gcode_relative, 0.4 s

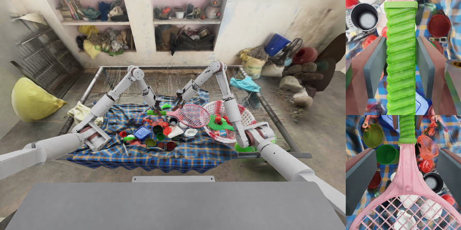R 606 -5 301, 2 56 -83, 100 -5 0, 56. L 611 86 230, -5 -33 -94, -100 1 5, 27. Base. Camera 117 2 839, 61 0 -79, 0 -100 0

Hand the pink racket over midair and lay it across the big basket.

T1 G91 G1 X1.1 Y1.0 Z2.0 A-0.1 B-0.2 C0.2 S56.5
T2 G91 G1 X0.7 Y-6.4 Z1.0 A-0.1 B0.3 C-1.0 S0.0
M100 (base) 0.0 0.0 -0.1
